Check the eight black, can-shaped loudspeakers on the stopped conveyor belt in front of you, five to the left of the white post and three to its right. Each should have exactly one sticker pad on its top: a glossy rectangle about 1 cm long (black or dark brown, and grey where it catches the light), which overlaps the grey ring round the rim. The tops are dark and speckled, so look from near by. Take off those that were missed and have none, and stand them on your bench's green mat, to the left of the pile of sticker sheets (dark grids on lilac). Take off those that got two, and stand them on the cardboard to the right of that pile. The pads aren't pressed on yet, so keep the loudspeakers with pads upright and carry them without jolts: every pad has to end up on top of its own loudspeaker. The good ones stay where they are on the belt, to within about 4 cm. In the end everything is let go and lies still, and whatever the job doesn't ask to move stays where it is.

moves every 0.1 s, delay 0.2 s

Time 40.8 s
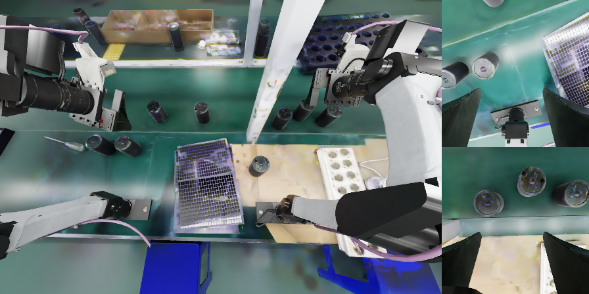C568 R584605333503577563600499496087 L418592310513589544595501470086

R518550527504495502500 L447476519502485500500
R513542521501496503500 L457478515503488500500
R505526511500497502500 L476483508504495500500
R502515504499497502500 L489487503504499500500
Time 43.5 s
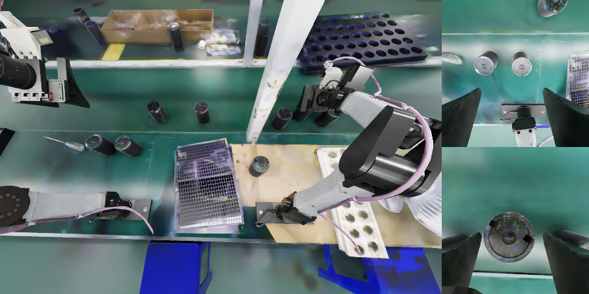C568 R596638354498571571600500502086 L393583318501589545600501497086

R497508498
R497503499
R497503499
R497503499
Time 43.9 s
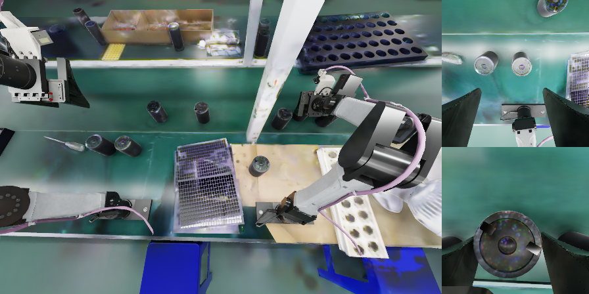C568 R595645354498572570600501502079 L393583318501589545600501497086

R497503499
R498502498500501500490
R499501499500501500490
R500500499500501500484
R500498501500500500490
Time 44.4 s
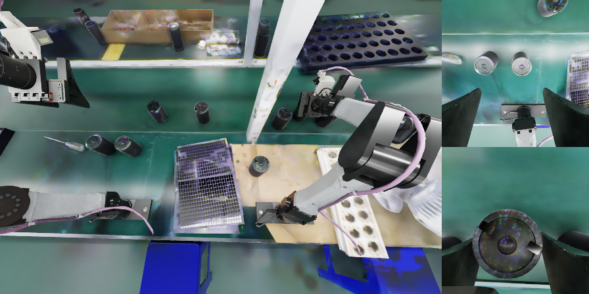C568 R595646353498572570600501502073 L393583318501589545600501497086

R500497501500500499482
R501497501500500499484
R500491499500500499484
R499484497500500499484
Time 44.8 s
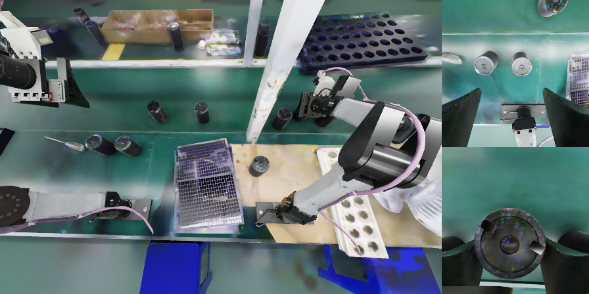C568 R595646353498572570600502502065 L393583318501589545600501497086

R497475492
R495465488
R496466494504500499490
R499468502507499498490
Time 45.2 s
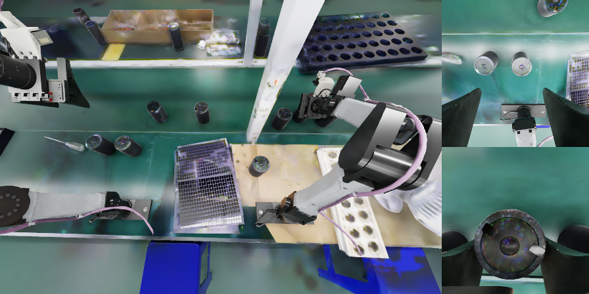C568 R594646350498575566600503501065 L393583318501589545600501497086

R499475503506499498490
R499481503504499499490
R499482503504499499490
R499481503504499499490
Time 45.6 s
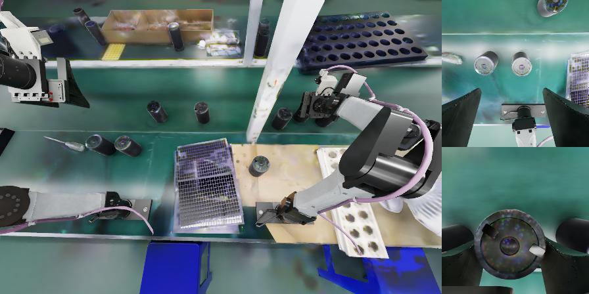C568 R594642349498574567600502500065 L393583318501589545600501497086

R499482504505499499490
R499485503504499499490
R499492503
R499498502
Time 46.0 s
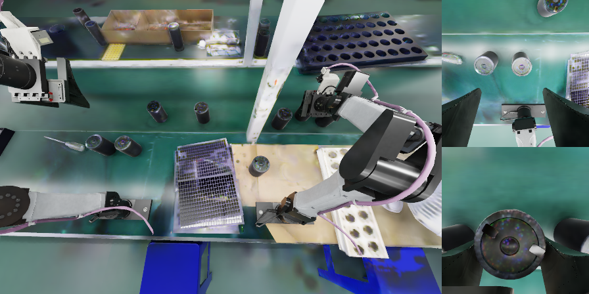C568 R594639349499573568600501500065 L393583318501589545600501497086

R499500502
R499499502
hold
hold
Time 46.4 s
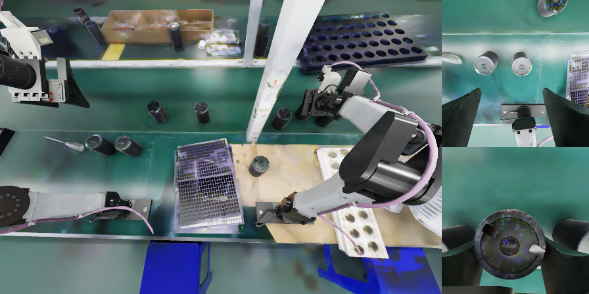C568 R594638349499572569600501501065 L393583318501589545600501497086

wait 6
R500499494
R500498486500502500490
R499498470500505500490
R498498454499509500490
R498499440498516500490
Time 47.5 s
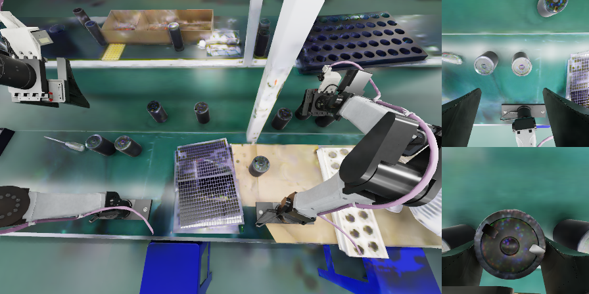C568 R593637348498572570600501501065 L393583318501589545600501497086

R501500431497522500490
R501502425497527500490
R500505423496530501490
R496509427495528502490
